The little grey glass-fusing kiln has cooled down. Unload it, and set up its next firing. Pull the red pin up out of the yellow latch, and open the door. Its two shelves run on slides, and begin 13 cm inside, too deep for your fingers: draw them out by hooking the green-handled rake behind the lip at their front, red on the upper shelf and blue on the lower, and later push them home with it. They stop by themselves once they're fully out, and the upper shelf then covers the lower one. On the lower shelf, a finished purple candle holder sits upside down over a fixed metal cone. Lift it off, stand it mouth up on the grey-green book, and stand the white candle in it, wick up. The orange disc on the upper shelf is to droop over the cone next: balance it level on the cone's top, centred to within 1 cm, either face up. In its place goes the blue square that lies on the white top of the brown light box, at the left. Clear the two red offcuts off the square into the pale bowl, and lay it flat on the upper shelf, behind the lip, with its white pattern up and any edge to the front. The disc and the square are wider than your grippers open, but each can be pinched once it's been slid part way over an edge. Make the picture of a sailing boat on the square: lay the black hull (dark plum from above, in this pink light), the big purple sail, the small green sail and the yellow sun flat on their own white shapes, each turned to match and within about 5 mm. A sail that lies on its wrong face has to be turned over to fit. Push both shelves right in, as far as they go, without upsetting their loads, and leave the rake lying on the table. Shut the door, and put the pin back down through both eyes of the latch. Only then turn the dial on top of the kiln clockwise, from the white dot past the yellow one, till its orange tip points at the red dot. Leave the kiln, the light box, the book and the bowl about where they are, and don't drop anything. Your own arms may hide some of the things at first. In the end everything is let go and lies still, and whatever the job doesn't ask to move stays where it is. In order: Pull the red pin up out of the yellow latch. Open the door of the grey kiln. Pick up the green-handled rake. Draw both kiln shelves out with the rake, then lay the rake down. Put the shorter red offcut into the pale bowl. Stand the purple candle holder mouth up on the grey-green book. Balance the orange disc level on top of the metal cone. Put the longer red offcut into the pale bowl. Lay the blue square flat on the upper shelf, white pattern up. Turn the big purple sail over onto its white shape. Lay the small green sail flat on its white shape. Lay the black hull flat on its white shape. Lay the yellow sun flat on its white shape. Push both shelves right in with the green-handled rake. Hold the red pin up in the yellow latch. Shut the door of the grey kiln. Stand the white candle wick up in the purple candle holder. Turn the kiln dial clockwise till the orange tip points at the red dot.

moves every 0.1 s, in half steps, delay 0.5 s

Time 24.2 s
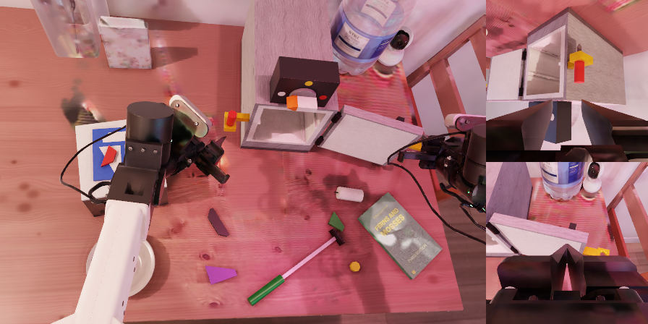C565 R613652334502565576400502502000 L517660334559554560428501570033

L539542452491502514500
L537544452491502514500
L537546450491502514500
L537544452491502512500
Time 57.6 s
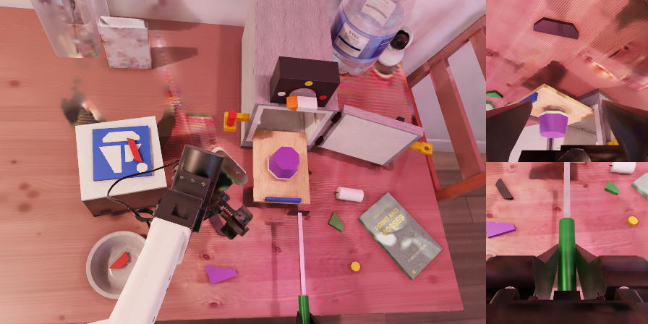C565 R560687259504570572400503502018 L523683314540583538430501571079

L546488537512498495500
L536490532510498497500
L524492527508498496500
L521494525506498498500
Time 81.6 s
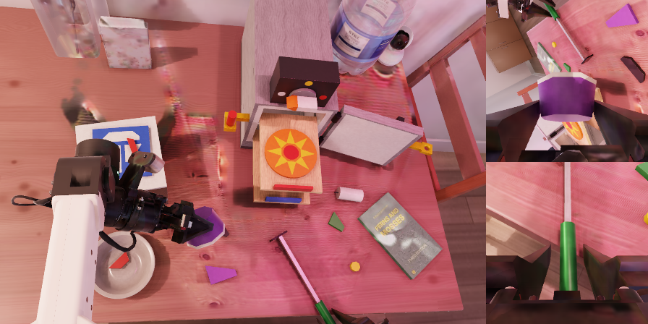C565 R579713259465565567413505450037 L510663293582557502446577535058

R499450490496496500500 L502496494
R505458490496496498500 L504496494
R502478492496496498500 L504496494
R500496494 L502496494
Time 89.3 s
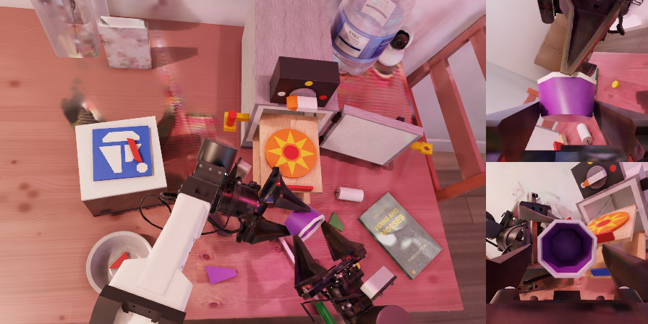C565 R559668294452495588424453455082 L555668297597517480476586455058

R498500502
R500500500498500502492
R500500500498500502492
R500500500498500502484
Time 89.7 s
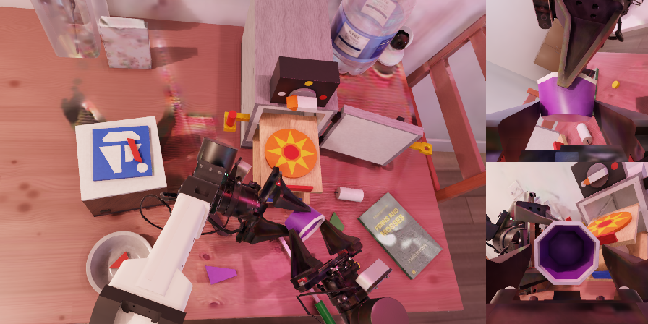C565 R557668297452495588424453456082 L555668297597517480476586455058

R500500500498500502484
R500500500498500502484
R498500500500500502484
R498500500500500502492
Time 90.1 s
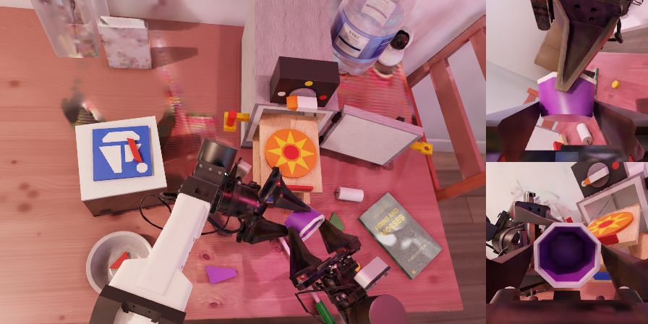C565 R557668298452495588424453456077 L555668297597517480476586455058

R498498500500500502492
R500498500500500502492
hold
hold
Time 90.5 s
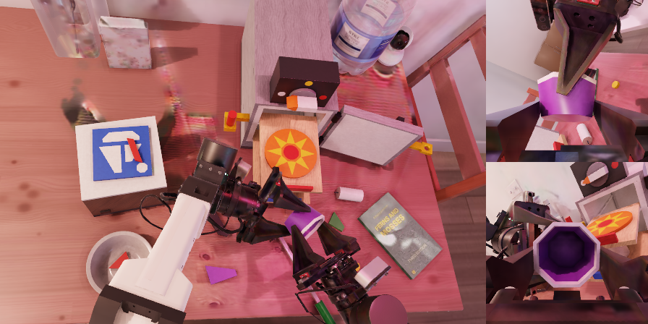C565 R557668298452496588423453456064 L555668297597516480476586455058

hold
L500500500500500500514
L500500500500500500512
L500500500500500500508
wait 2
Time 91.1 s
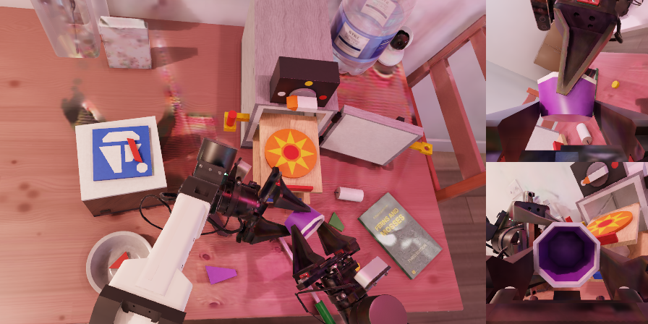C565 R557668298452496588424453456064 L555668297597517480476586455058

hold
hold
hold
hold
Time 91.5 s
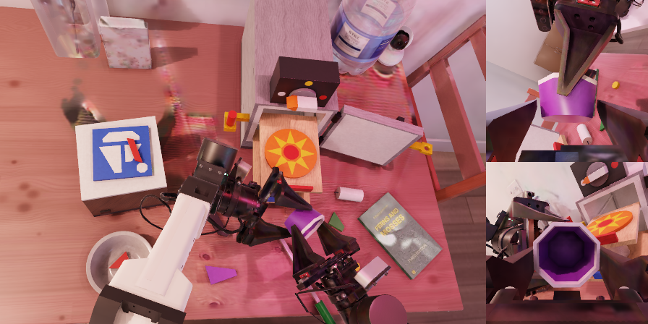C565 R557668298452496588424452456064 L555668297597516479476586455069

hold
L474498507
L447494513
L437496520508500508492
L445502521515502517492
L469508520527502526484
L485514523530502532484
R516504503492500494490 L494516530532500534484
R534508504485500487490 L494512532532500534484
R558518505475502479490 L494514532532500534484
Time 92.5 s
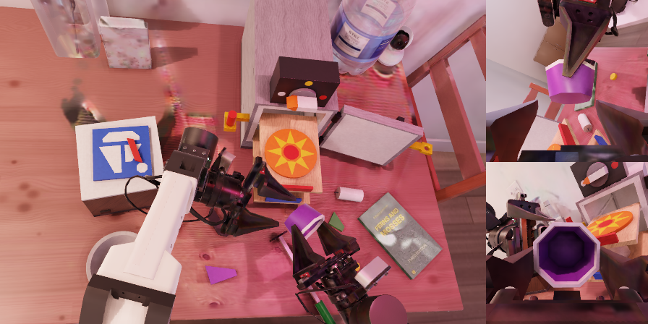C565 R557668298452496588424452456064 L547666301596520481474587458064

R570530504470502472490 L494512534532500534484
R546530503477500479490 L495510522521500521484
R546532501475500479490 L495510522521500521484
R560526501471500476490 L492512528527500526487
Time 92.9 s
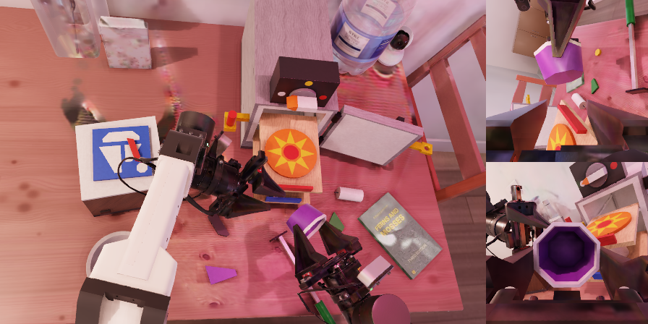C565 R559667298452498588423452457064 L544667306591540486458587475041

R550516503479502481490 L497508522521500521490
R548526501475498479490 L495508524523500523493
R560526501471498474490 L492508530526500528500
R550516503481500481490 L495506524521500521500
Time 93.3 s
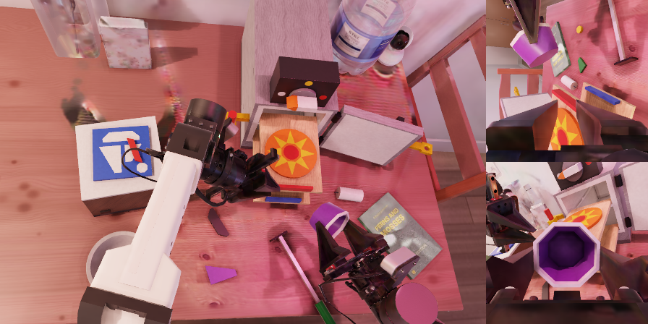C565 R569669299454516587417457464064 L543668311582556494443582489017

R550524497479498479490 L495506526523500521500
R560524499473498476490 L492508530527498526500
R548516501481500481490 L495504526523500521500
R548526497479498479490 L494504528523500521500
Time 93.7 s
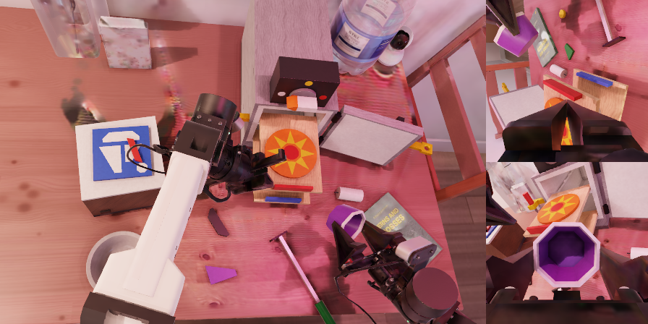C565 R580671299458534584412461471064 L542669315574568502432574500000

R560530499475498477490 L492506532527498526500
R550522501481500481490 L495508526521498521500
R548528499479498481490 L493504526523500521500
R556534501477498479490 L490504529527500526500
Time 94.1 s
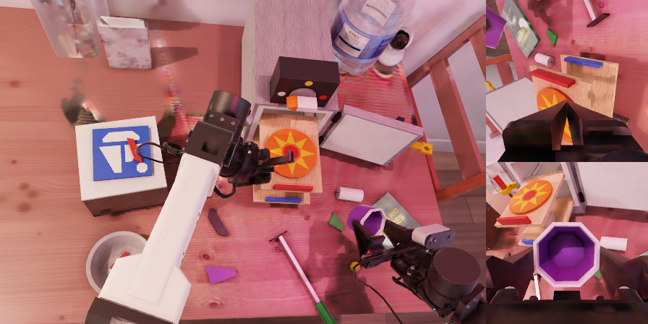C565 R589674300463549579408468477064 L542670319565575511424564508000

R552528501481500481490 L494502528523500521500
R552530499479498481490 L494504528523498521500
R558532501477498479490 L490506531527498526500
R550530499481498481490 L492506528523498521500
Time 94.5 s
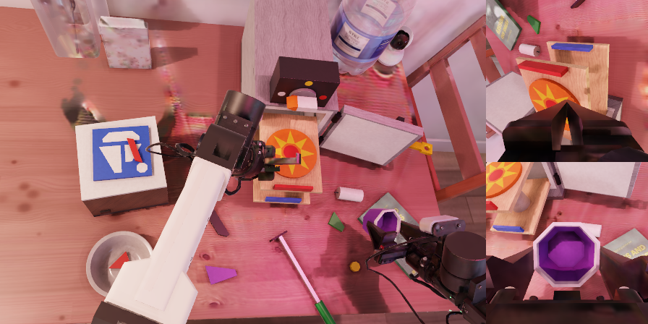C565 R600679300471565570404477482064 L541671323554581522416551517000

R552532497479498481490 L492502530523500521500
R562532502477498479490 L492502532527498526500
R552528501481498481490 L494504528523498523500
R550534499481498481490 L495504526523498521500
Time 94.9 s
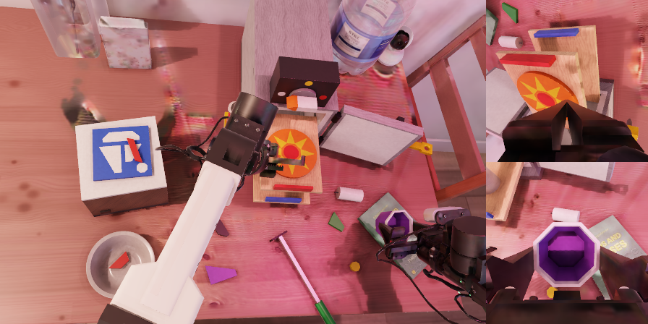C565 R610685301479577561402486485064 L540671327542584534410536523000

R554542501479500479490 L490502529525498523500
R544532500485500483490 L493502524519498519500
R522534497492498492490 L495498520515500513500
R508542498 L493502518513498513500
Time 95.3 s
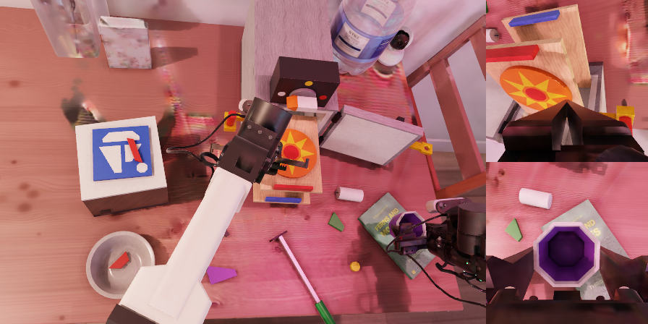C565 R621691302489587549401495487064 L540672332531583546406520527000

R504544500 L495502514510498509500
R502532504 L498500508506498504500
R502512506 L498502506
R502504502 L496502504
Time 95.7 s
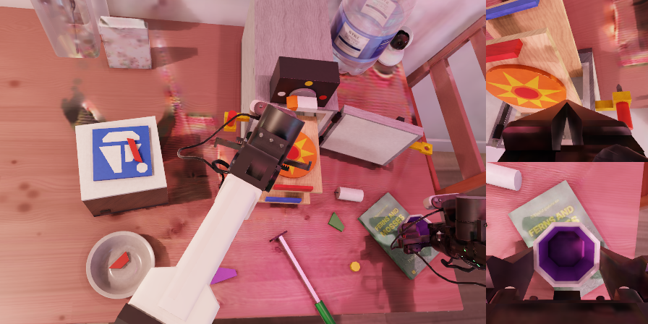C565 R628698302498592539401504487064 L540672335522581555405506529000

R502500500500500498519 L498502504
R502500498498500498519 L498502504
R502500498498500498513 L498500506
L498500504
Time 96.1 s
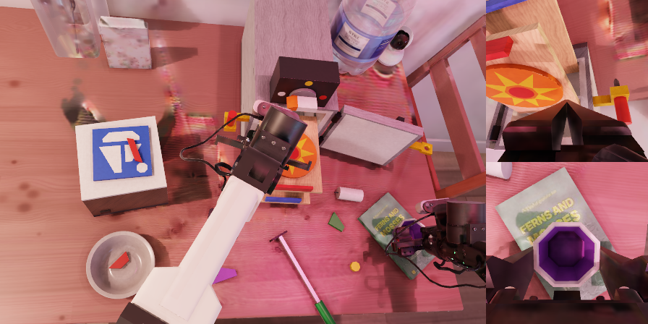C565 R629705301499592538401504486064 L539672336519579558404501530000

L498500504
L498500504
L498500506
R500484498 L498500506
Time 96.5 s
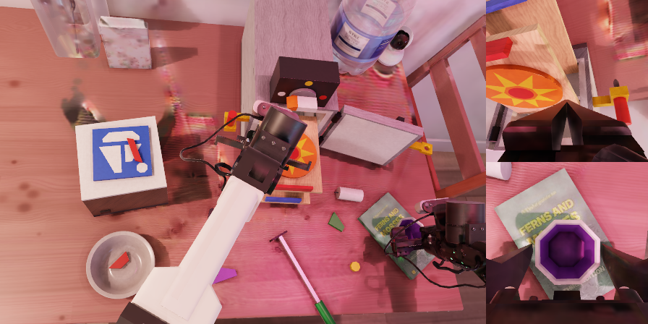C565 R629705302499592539401504486080 L539672336519579558404501530000

R500470498 L498502504
R500460496 L498502504
R500464492 L498502504
R500470492
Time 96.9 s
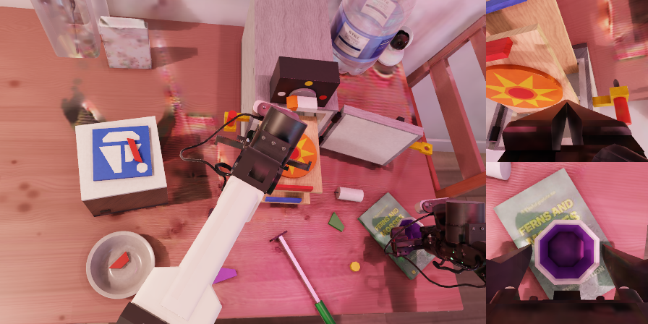C565 R629706302499592538401505486081 L539672336519579558404501529000

R500476494 L498502504
R500484496 L498502504
R500486496
R500486496 L498502504
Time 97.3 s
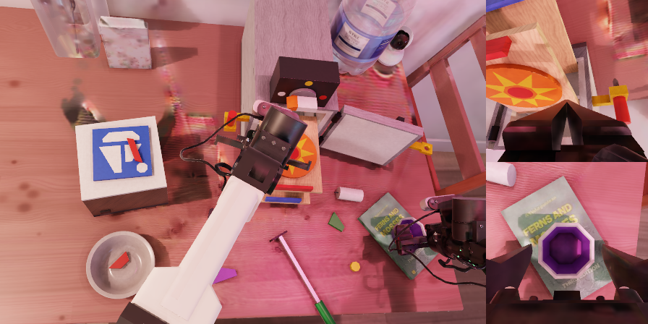C565 R629700302499592539401505486081 L539672337519579559404501529000

R500484496
R500486496
R500484498
R500490498
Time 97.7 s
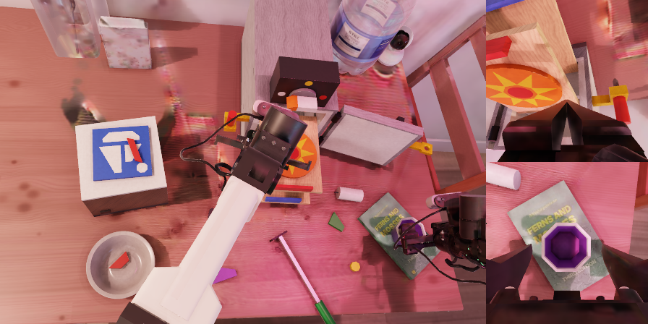C565 R629695301499592538401505486081 L539672337519579559404501529000

R500496498
hold
hold
hold
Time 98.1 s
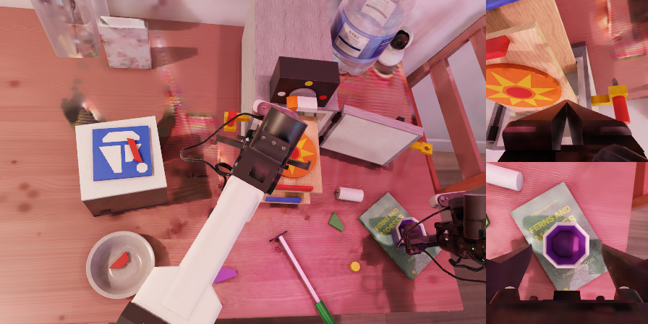C565 R629693301499592538401505486081 L539672337518579559404500529000

R496498502506494498492 L500504500
R492496506510490497492 L500510500
R483492513520482493484 L500516500
R479490517527476489484 L500516498
R475488521531472488484 L500516498
R475486523533470488484 L500516498
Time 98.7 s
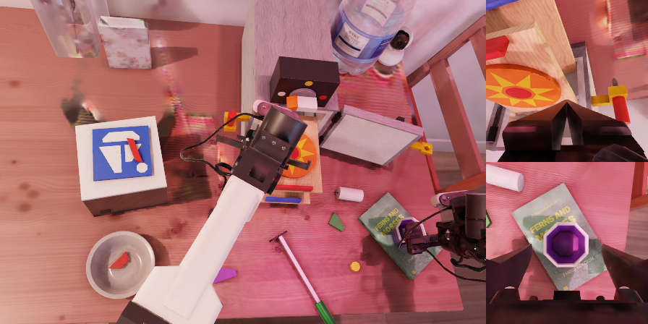C565 R629692300499592538401505486080 L539672337518579559404500529000

R473486522535470488484 L506512498
R473484522535470486484 L514508499
R473484524535470486485 L522506497
R473482524535470488491 L528502496
